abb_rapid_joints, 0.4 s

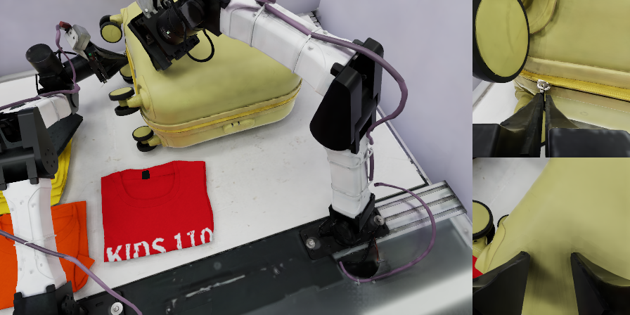R joints 34 112 118 -49 -1 1, 418 -16 253, 59 42 -69, 56 -83 -2, 43. L joints -6 156 118 45 66 -6, 616 90 108, 31 -95 5, -95 -31 -1, 5. Camera -117 -8 719, 47 -15 -87, -31 -95 -1
T_ROB_R: MoveAbsJ [34.1,112.1,117.7,-49.5,-0.7,0.9], vmax, fine, tool0;
T_ROB_R: g_MoveTo 42.6;
T_ROB_L: MoveAbsJ [-5.7,156.0,118.1,45.3,66.3,-6.4], vmax, fine, tool0;
T_ROB_L: g_MoveTo 5.2;

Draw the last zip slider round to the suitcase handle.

T_ROB_R: MoveAbsJ [35.0,112.8,117.3,-50.5,2.4,2.6], vmax, fine, tool0;
T_ROB_R: g_MoveTo 42.2;
T_ROB_L: MoveAbsJ [-6.1,142.0,89.2,60.1,72.1,-7.6], vmax, fine, tool0;
T_ROB_L: g_MoveTo 0.0;
